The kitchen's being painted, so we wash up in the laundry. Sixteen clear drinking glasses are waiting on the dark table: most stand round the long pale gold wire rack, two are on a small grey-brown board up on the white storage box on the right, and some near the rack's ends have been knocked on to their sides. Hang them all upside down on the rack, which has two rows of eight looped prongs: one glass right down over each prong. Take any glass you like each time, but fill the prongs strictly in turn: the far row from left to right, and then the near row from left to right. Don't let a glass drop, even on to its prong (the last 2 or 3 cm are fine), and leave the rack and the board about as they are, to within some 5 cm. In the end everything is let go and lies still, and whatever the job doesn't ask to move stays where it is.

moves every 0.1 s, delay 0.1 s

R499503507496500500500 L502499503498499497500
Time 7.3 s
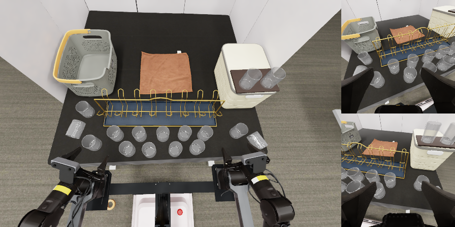C566 R568653279486554583598498517100 L434653268521549585596508472101

R498507513493499500500 L505498507496499494500
R496513524487499500500 L509497513493498490500
R494517531483498501500 L513494517491497486500
R492521536481498501500 L516491520490496482500
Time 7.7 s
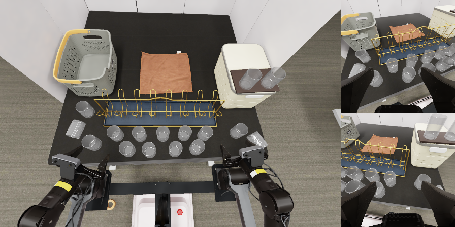C566 R567654282486559579598499518100 L435653269521552583596503473101

R492523538480498501500 L517489522490496481500
R494519530485499501500 L514490518493496484500
R490521526485498500500 L516490519492496484500
R486524526484497500500 L518490521490496482500
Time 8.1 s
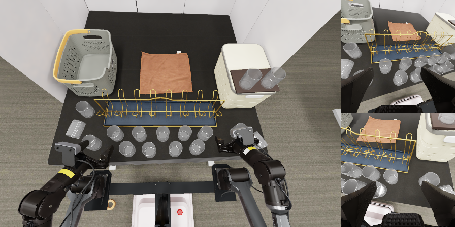C566 R564663294484577562598504520100 L439651275527557577596482479101

R488518520488499500500 L515491517492497485500
R486515511492499499500 L515491519492496484500
R480515503495498498500 L518491522490496482500
R476517497496498498500 L521490526488495480500
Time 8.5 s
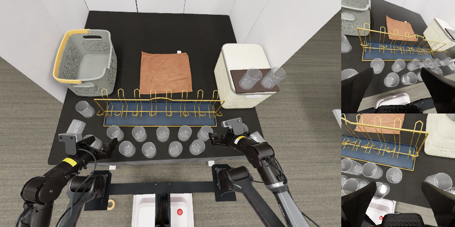C566 R560669298482584551597507522100 L443650280532560573593468485101

R476519493496499498500 L522489527488494479500
R476520490497500497500 L521488528488493478500
R475520489498500497500 L521489528487494478500
R475521487499500497500 L521488527488494478500
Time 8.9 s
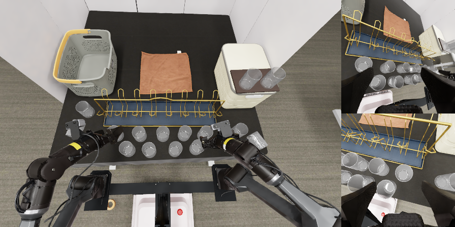C566 R550674295481586547596507526100 L449648288541562567585447497101

R475522486499500496500 L519487527488494478500
R478521485500501496500 L518487527488493478500
R481519485500501495500 L517488528487493479500
R491513491501502496500 L516489528487494479500
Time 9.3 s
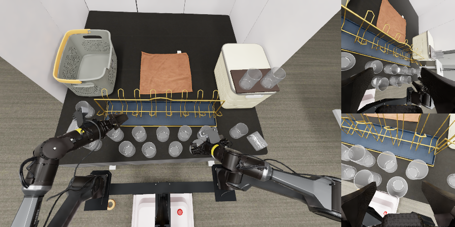C566 R540680290481587545596506529100 L455644297552560561570429510101

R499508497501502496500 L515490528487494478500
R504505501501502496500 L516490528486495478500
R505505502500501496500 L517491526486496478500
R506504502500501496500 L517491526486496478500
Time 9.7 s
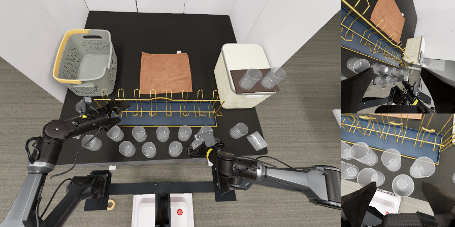C566 R536682287481587545596506528100 L460641307562555556549417527101

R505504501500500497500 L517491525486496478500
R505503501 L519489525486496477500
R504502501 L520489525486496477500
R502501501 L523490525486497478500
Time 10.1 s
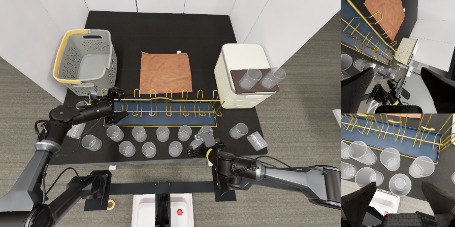C566 R537683287483588545596504528100 L465640317570548552527414543101

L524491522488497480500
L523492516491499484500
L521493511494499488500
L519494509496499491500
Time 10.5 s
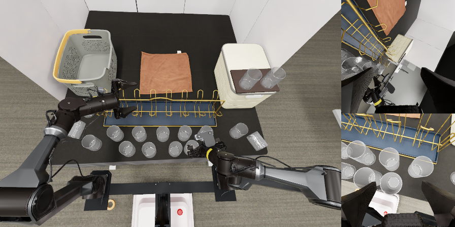C566 R538683287484588545596504527100 L470638324577540550508416554101

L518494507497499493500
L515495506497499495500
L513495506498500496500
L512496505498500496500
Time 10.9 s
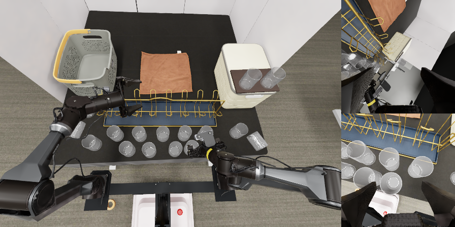C566 R538683287484588545596503528100 L475637326579537549503418557101

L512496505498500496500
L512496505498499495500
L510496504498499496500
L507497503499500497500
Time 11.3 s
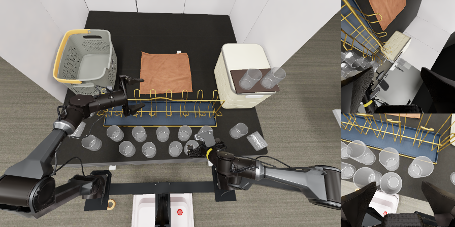C566 R538683287484588545596503528100 L478637327579536549501419558101

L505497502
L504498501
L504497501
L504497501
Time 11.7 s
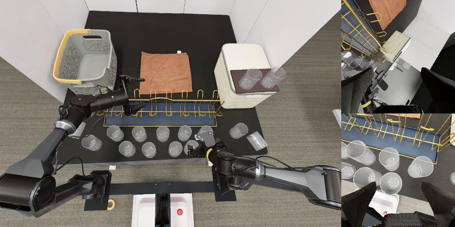C566 R538683287484588545596503528100 L478637328579536549500419559101

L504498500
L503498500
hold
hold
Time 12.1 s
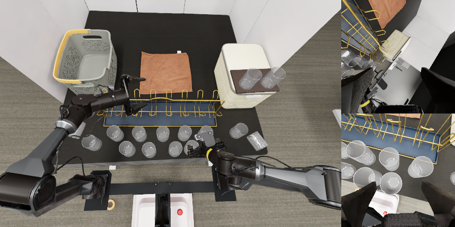C566 R538683287484588545596503528100 L479636328580535549499419559101

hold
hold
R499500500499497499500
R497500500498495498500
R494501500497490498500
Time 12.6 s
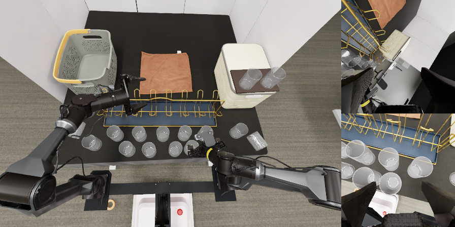C566 R538683288485588545596502529100 L479636328580534549499419559101

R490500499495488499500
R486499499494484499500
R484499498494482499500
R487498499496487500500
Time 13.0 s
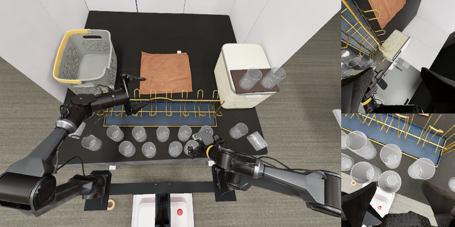C566 R537685287484591539591499542100 L479636328580534549499419559101

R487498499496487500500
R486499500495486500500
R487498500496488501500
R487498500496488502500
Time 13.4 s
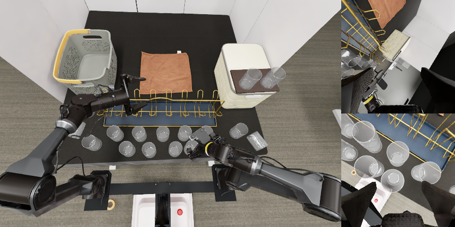C566 R535685286482593531583498555100 L479636328580534549499419559101

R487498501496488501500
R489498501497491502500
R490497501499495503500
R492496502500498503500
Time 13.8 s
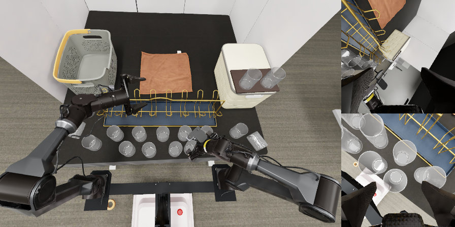C566 R534686285481595524577499564100 L479636328580534549499419559101

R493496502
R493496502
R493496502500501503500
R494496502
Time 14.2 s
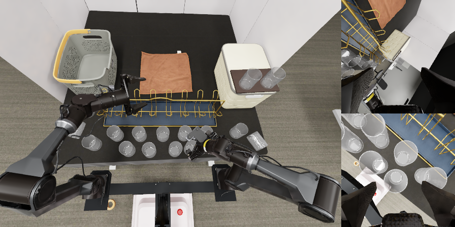C566 R533686285480595524575499566100 L479636328580534549499419559101

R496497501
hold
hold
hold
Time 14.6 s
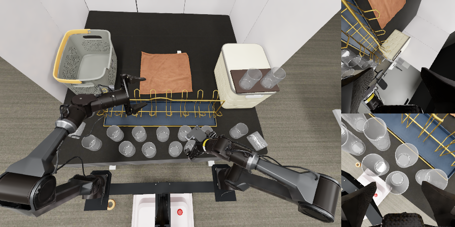C566 R532685286479595524576501565100 L479636328580534549499419559101

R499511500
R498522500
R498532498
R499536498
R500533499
